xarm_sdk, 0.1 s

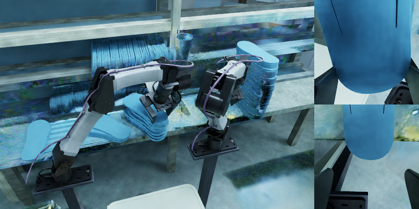R 148 -414 119, 48 1 -88, 2 -100 -1, 86. L 125 -101 132, 37 14 -92, 35 -93 0, 79. Camera -607 107 780, 77 -21 -61, -26 -97 0
right.set_servo_cartesian([148.4, -413.9, 118.5, -179.6, -28.9, 0.9])
right.set_gripper_position(836)
left.set_servo_cartesian([125.4, -101.1, 131.9, -179.9, -23.2, 20.8])
left.set_gripper_position(768)

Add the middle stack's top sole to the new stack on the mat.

right.set_servo_cartesian([148.4, -413.8, 118.8, -179.8, -28.9, 1.0])
right.set_gripper_position(850)
left.set_servo_cartesian([124.1, -95.9, 149.2, -183.0, -24.9, 21.3])
left.set_gripper_position(493)
